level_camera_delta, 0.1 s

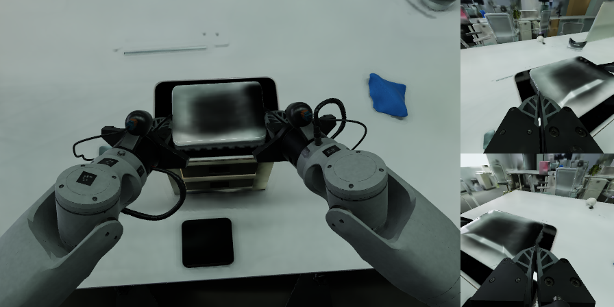R 81 658 348, -38 54 75, 89 -1 45, 0. L -99 659 335, 29 54 79, 94 0 -35, 0. Camera 879, 2 93 38, 100 -2 0

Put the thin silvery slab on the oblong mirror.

R478508488498495504500 L518505493499505496500
